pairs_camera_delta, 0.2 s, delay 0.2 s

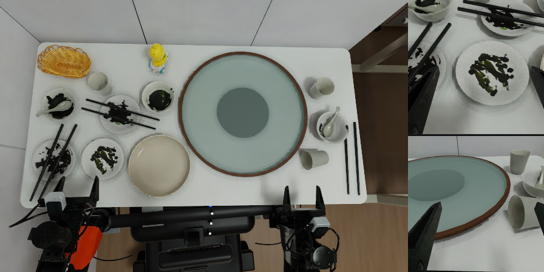R 300 164 736, 0 -99 15, 100 1 8, 90. L -361 129 697, -4 -85 52, 100 -1 6, 90. Camera 853, 5 -17 -98

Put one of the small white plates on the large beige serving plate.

L: position x=-3 y=-32 z=-5 rotation rx=-17.1 ry=+2.1 rz=-1.9 grip=-40
